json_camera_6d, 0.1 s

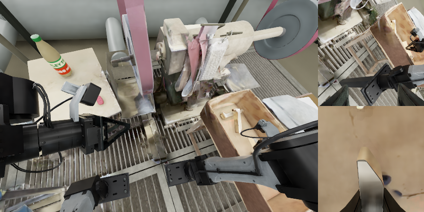R 434 183 514, -5 41 91, 98 -15 13, 19. L -103 49 301, 70 -5 72, 72 2 -70, 51. Camera 564, 9 -44 -89
{"right": {"position": [0.434, 0.183, 0.514], "rotation": [-0.193, -0.901, 0.389, 0.980, -0.155, 0.127], "gripper": 0.019}, "left": {"position": [-0.103, 0.049, 0.301], "rotation": [-0.022, -0.999, -0.050, 0.718, 0.019, -0.696], "gripper": 0.051}}

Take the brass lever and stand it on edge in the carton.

{"right": {"position": [0.419, 0.201, 0.534], "rotation": [-0.205, -0.885, 0.418, 0.973, -0.138, 0.185], "gripper": 0.000}, "left": {"position": [-0.103, 0.049, 0.301], "rotation": [-0.022, -0.998, -0.050, 0.718, 0.019, -0.696], "gripper": 0.052}}
